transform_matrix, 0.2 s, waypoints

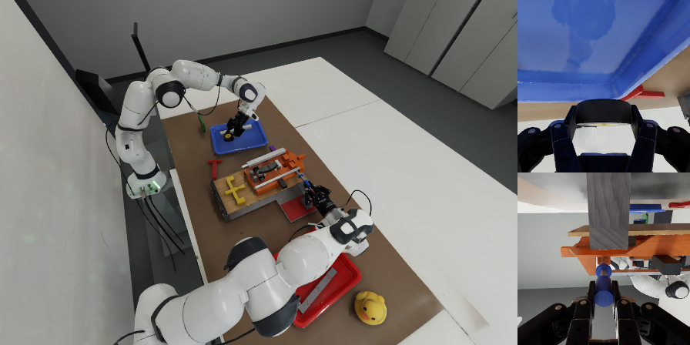R 689 -122 136, -5 100 1, -100 -5 1, 21. L 484 396 81, -72 -18 -67, 14 -98 12, 62. Camera 245 -528 951, 26 55 -79, 90 -43 0
right matrix: -0.013 -0.999 -0.051 0.689 0.008 -0.051 0.999 -0.122 -1.000 0.013 0.009 0.136; gripper: 0.021
left matrix: 0.677 0.138 -0.723 0.484 0.007 -0.983 -0.181 0.396 -0.736 0.118 -0.667 0.081; gripper: 0.062

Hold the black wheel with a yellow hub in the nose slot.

right matrix: -0.015 -0.999 -0.049 0.689 0.008 -0.050 0.999 -0.122 -1.000 0.014 0.009 0.136; gripper: 0.000
left matrix: 0.760 0.015 -0.650 0.499 -0.180 -0.956 -0.232 0.358 -0.625 0.293 -0.723 0.135; gripper: 0.022
